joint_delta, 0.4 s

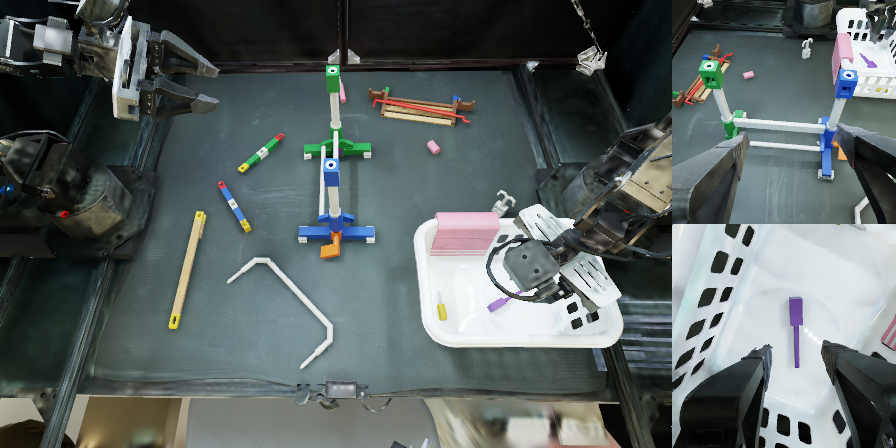R joints 46 -20 49 -8 46 24, -179 -273 97, -11 23 -97, 89 46 1, 31. L joints 0 -53 53 22 22 -26, 30 178 297, 13 -92 -36, -99 -15 4, 59. Camera -399 -5 674, 50 2 -87, 1 -100 -2

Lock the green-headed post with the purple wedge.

R489533523493446499499 L500500500500500500501
